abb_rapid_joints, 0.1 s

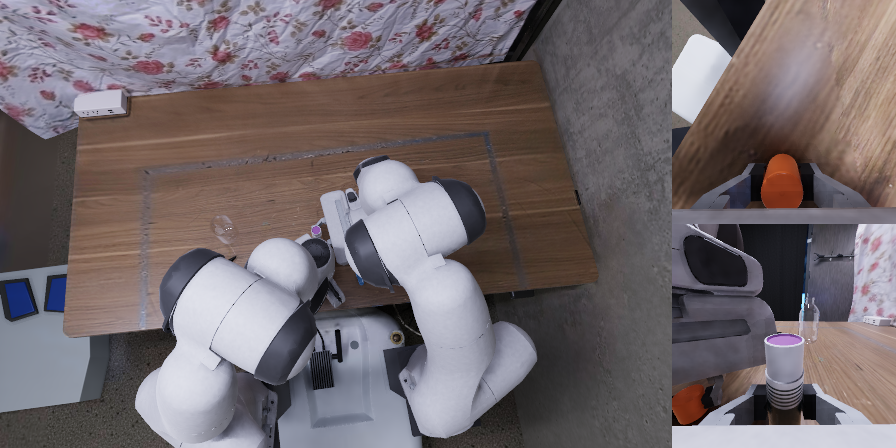R joints 28 38 -17 -134 96 99 -123, 396 -3 49, -10 95 -30, 99 10 -1, 26. L joints -42 23 1 -156 -8 179 -107, 288 11 17, 0 1 -100, 89 46 1, 26. Camera 75 -7 1195, 29 -4 -96, -15 -99 0
T_ROB_R: MoveAbsJ [27.5,37.7,-16.6,-133.5,96.4,98.7,-123.1], vmax, fine, tool0;
T_ROB_R: g_MoveTo 26.5;
T_ROB_L: MoveAbsJ [-42.2,23.1,0.8,-156.2,-7.5,179.1,-106.6], vmax, fine, tool0;
T_ROB_L: g_MoveTo 25.8;

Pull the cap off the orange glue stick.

T_ROB_R: MoveAbsJ [27.5,37.7,-16.5,-133.5,96.4,98.6,-123.2], vmax, fine, tool0;
T_ROB_R: g_MoveTo 22.2;
T_ROB_L: MoveAbsJ [-42.4,23.5,0.8,-156.0,-7.7,179.4,-106.8], vmax, fine, tool0;
T_ROB_L: g_MoveTo 21.1;
